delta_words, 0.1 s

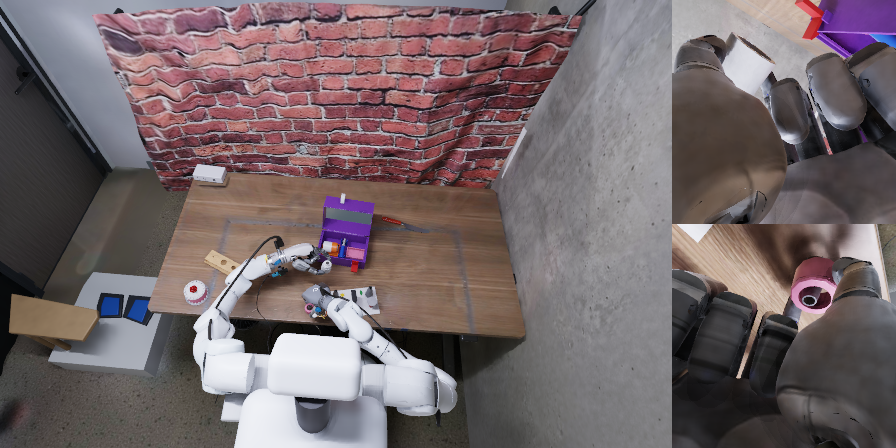R -72 1414 559, 0 100 -1, 31 0 -95, 34, tips -62 -143 234, -59 -186 235, -28 -144 134, -8 -148 132, 10 -153 129. L -16 1306 680, 76 50 -41, 50 -6 86, 34, tips -68 145 219, -69 189 220, -32 146 135, -10 144 129, 6 152 117. Camera 1440, 2 83 56, 100 -2 0

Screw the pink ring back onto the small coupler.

R right 1 up 26 away 4 tipaway 1 close 34t500500500i500500500 L right 0 close 34t500500500i500500500m500500500r500500500
